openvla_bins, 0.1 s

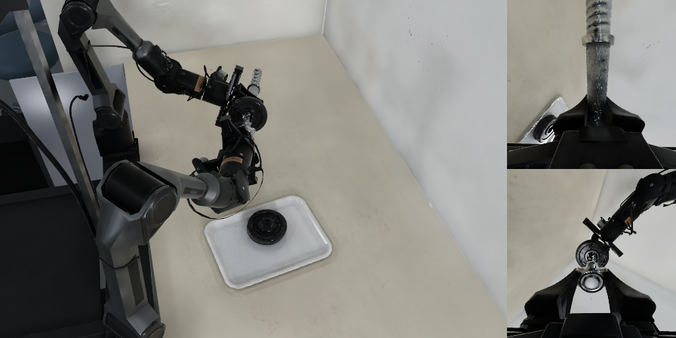R -23 -76 1125, 11 -55 83, -35 -80 -49, 46. L 5 -155 1249, 94 31 14, 33 -76 -56, 22. Camera 994, 0 -69 -73

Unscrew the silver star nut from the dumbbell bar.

128 128 128 123 146 102 115 128 128 128 128 128 128 0
